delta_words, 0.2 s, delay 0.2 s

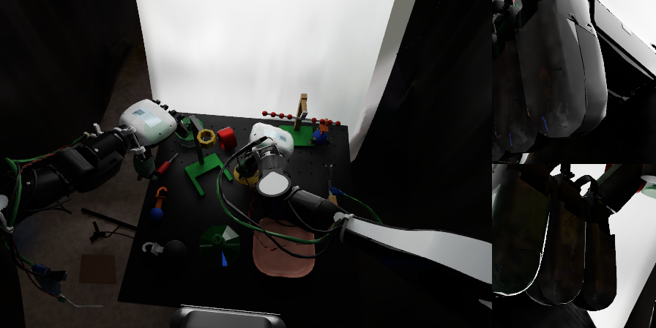R 4 680 404, -72 63 29, -38 0 -92, 14, tips 39 91 68, 39 52 72, 24 75 5, 40 72 -8, 55 71 -20. L -172 646 409, 36 93 -2, 54 -19 82, 95, tips 11 -132 82, 13 -12 86, 14 -73 18, 31 -74 7, 48 -74 -3. Camera 740, 1 86 51, 100 -1 0

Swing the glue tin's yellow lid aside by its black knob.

R left 10 up 1 near 7 ccw 17 close 14
